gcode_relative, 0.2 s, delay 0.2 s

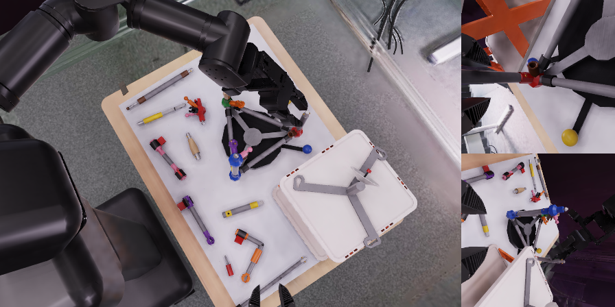R 297 -303 272, 44 77 -46, 87 -49 0, 39. L 607 5 157, 40 -49 -77, 76 65 -1, 39. Camera 270 -193 1102, 13 21 -97, 85 -53 0

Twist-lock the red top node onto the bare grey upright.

T1 G91 G1 X0.0 Y0.0 Z0.0 A0.0 B0.0 C0.0 S40.0
T2 G91 G1 X0.3 Y0.9 Z1.5 A0.0 B0.0 C0.0 S39.5
